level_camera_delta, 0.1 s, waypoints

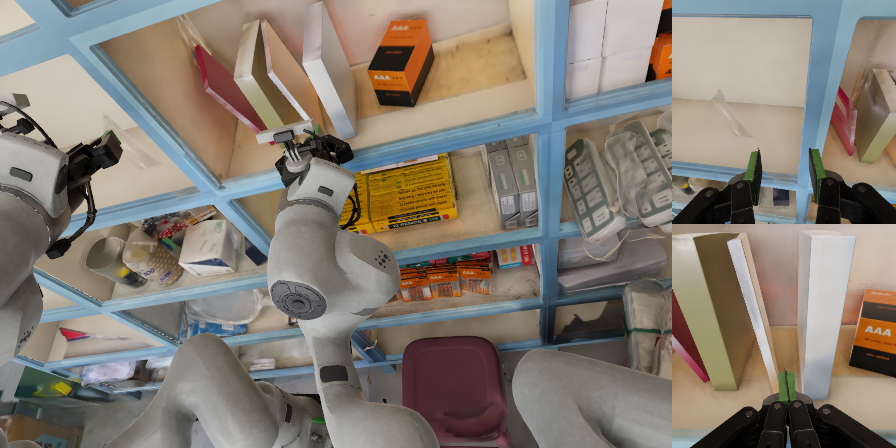R -234 565 572, -3 19 98, 100 0 3, 0. L -496 379 465, -14 41 90, 99 0 15, 46. Camera 1006, -28 79 54, 94 33 0

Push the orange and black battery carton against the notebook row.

R567513494497493499500 L499501500499500500501
